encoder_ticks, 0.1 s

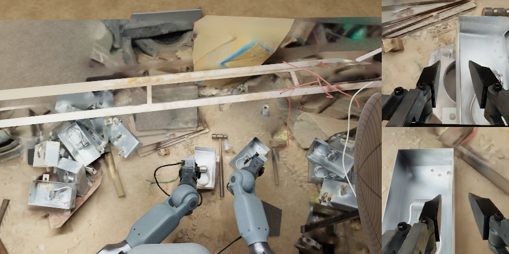R joints -58 77 20 73 50 -18 48, 518 -382 85, 50 -43 -75, -68 -74 -2, 32. L joints 52 -85 19 -83 -47 29 -50, 492 -63 151, 66 -10 -75, -9 -99 6, 32. Camera 79 -25 1546, 39 -3 -92, -2 -100 2
1394,2922,2273,2880,2621,1847,2599,32,2643,1079,2261,1101,1509,2378,1484,32

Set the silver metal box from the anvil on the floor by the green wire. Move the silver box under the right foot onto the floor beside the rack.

1423,2925,2262,2851,2644,1860,2634,32,2614,1070,2288,1124,1477,2380,1448,32
